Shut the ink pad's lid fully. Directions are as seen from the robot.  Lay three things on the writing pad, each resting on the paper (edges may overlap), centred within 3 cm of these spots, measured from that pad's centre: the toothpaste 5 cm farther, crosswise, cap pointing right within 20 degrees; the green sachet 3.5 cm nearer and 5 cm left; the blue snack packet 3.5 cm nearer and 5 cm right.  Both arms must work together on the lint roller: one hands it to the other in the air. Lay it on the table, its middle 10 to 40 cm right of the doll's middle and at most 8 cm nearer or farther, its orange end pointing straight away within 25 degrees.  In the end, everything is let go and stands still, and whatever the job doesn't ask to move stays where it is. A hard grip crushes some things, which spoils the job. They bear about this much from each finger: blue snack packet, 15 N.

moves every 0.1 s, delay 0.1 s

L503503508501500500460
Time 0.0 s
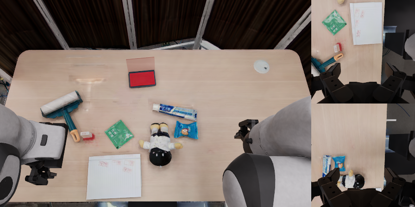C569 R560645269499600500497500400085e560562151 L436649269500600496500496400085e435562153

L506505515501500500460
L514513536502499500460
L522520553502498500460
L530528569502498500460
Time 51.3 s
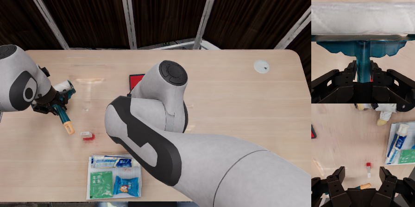C569 R479675306458591501499500400066e551559217 L409698321507599486585502553025e409569231

L562467474501468499490
L577481469500458500490
L583490467501453500490
L583495466501450500490
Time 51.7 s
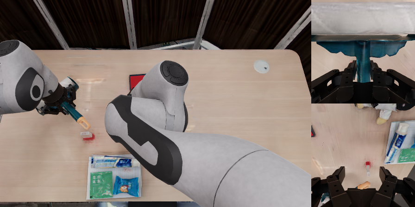C569 R478675306458591500500500400066e551559217 L425689318512599489564501577025e419563224

L579496467501449499490
L568498469500454499490
L557499472500459499490
R498502500 L535502479500471499490
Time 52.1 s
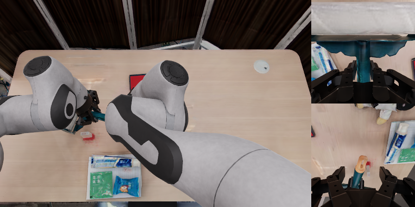C569 R478675306457590500500500400066e551559217 L451689311516599496520501598025e429559219

R497505500 L518504485501482500490
R493514500 L504502490501490500490
R490521500 L498500493501495499490
R487528502 L497499494501497499490
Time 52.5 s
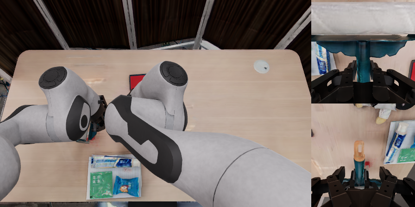C569 R478677306457590499500499400066e551560218 L458691308516599499501501600025e433558216

R485533502 L497498495
R484534503 L497498495
R484533503 L497498494
R488526504502499497500 L497498494
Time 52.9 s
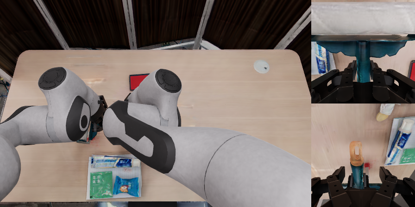C569 R474685305455590499500498400066e551563225 L458691308517599499500501600025e433558216

R492520505503500497500 L497497495
R497512506503500497500 L497497497
R500507507503501496500 L499498499
R502503506503501496500
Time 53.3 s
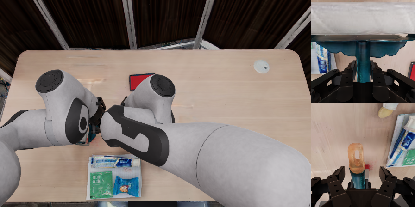C569 R470690305455589498501498400066e550566230 L457690306517599500498500600025e434557215

R502502506503501496500
R502502505502501496500 L502501501
R502502504502501496500 L501501501
R502502503502501497500
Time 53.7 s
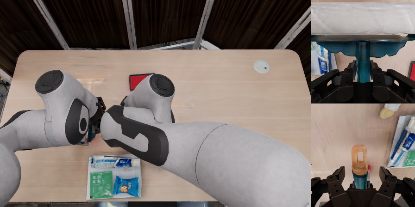C569 R471691306456590499501499400066e550566230 L457690306517599500499500600025e435557214

R501501502
hold
L502501501
R502501499 L502501501
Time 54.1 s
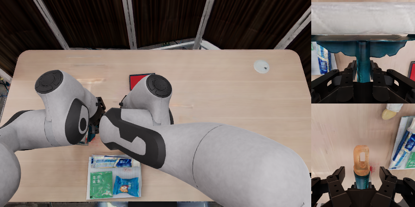C569 R471691306458591500500500400066e549566230 L457690306517599500499500600025e434557214

L502501501
L501501501
hold
hold
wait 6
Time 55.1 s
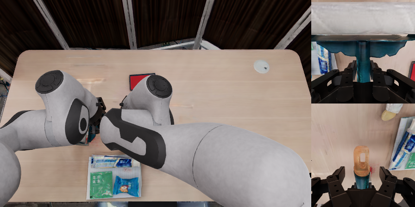C569 R471691306458591500500500400066e549566230 L457690306517599500499500600025e434557214

hold
hold
hold
hold
hold
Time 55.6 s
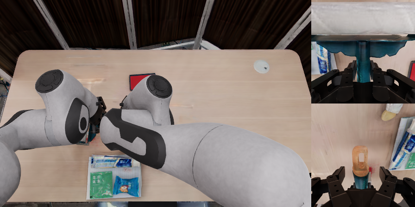C569 R471691306458591500500500400066e549566230 L458690307517598500499500600025e434557214

hold
R500499500500500500460
R500499500500500500460
R500499500500500500460
R500499500500500500460
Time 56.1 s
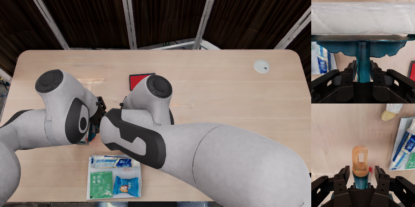C569 R471691306458591500500500400041e549566230 L458690307517598500499500600025e434557214

R500499500500500500467
R500499499500500500473
R500499499500500500473
R500499499500500500473
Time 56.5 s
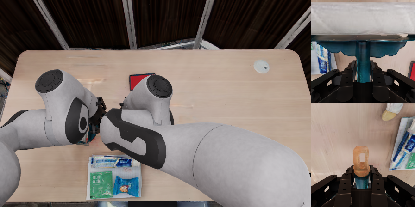C569 R471691306458591501500501400027e549566230 L458690307517598500499500600025e434557214

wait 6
L500500500500500500537
L500500500500500500537
L500499500500500500537
L500498500500500500528
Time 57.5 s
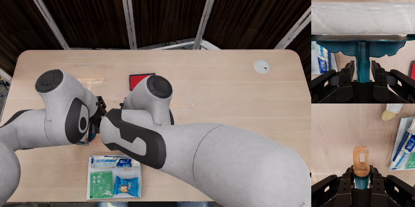C569 R471691306458591501500500400027e549566230 L457690307517598500499500600040e434557214

R501498502 L499492499500500500516
R501498503 L498486498
R501498502 L493469497
R500498502 L487453496
